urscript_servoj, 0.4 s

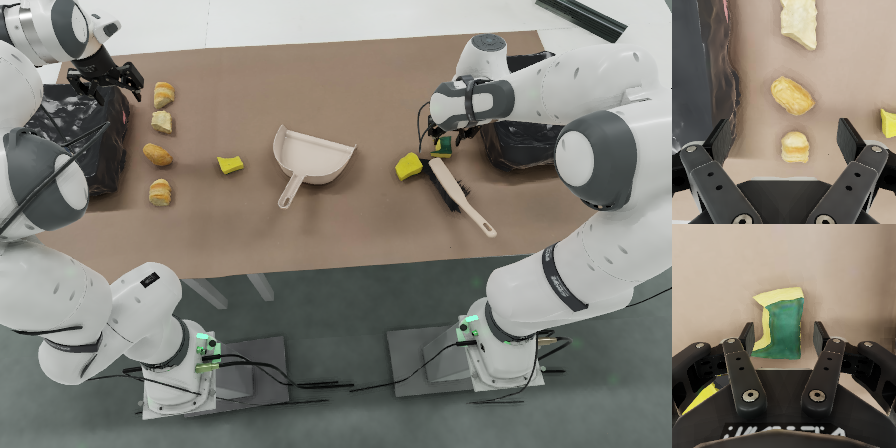R joints 0 3 6 -138 0 141 16, 487 -342 35, 1 0 -100, -15 -99 0, 58. L joints 37 -1 -32 -114 -1 114 5, 548 495 202, 0 0 -100, 7 -100 0, 86. Camera -167 13 974, 41 -2 -91, -7 -100 0
servoj([0.0033, 0.0464, 0.1081, -2.4139, 0.0017, 2.4684, 0.2870]) # right
rq_move(86) # right
servoj([0.6430, -0.0130, -0.5525, -1.9920, -0.0122, 1.9942, 0.0906]) # left
rq_move(4) # left

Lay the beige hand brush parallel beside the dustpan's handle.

servoj([0.0535, -0.3344, 0.0995, -2.5987, 0.0473, 2.2665, 0.0536]) # right
rq_move(29) # right
rq_move(3) # left
